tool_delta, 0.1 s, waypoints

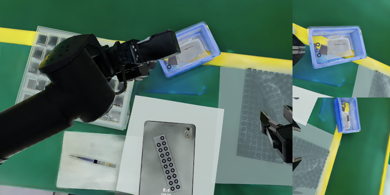R 274 757 133, -15 77 63, 97 0 23, 44. L 6 818 273, 42 86 29, 26 19 -95, 2. Camera 912, 0 97 22, 100 0 0

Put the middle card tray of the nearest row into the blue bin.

R500500500500500500501 L574482543513499490498
